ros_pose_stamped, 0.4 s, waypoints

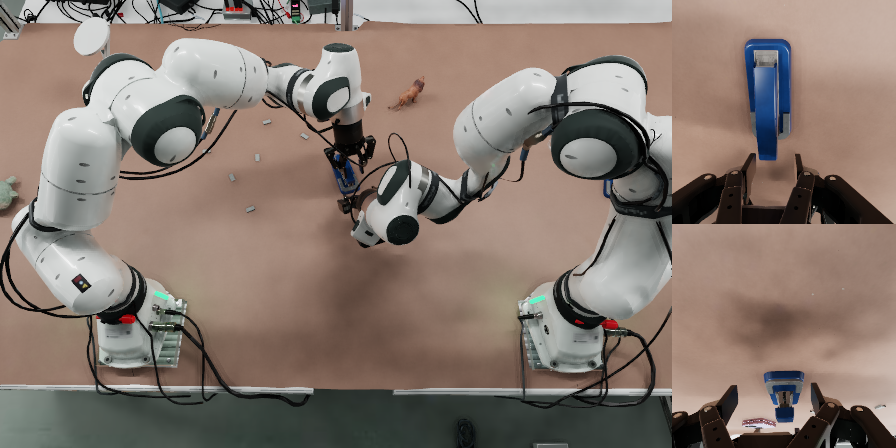R 310 -29 40, 63 22 -75, -33 94 0, 81. L 358 -12 77, -35 -12 -93, 33 -95 0, 45. Camera -286 19 1137, 42 1 -91, 1 -100 -1
right_pose: {position: {x: 0.3104, y: -0.0290, z: 0.0396}, orientation: {x: -0.155, y: 0.921, z: 0.060, w: 0.352}}
right_gripper: {position: 0.0805}
left_pose: {position: {x: 0.3576, y: -0.0123, z: 0.0765}, orientation: {x: 0.968, y: 0.162, z: -0.188, w: 0.033}}
left_gripper: {position: 0.0453}

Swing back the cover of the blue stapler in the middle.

right_pose: {position: {x: 0.3281, y: -0.0172, z: 0.0321}, orientation: {x: -0.155, y: 0.921, z: 0.060, w: 0.352}}
right_gripper: {position: 0.0804}
left_pose: {position: {x: 0.3569, y: -0.0107, z: 0.0762}, orientation: {x: 0.968, y: 0.163, z: -0.188, w: 0.032}}
left_gripper: {position: 0.0450}
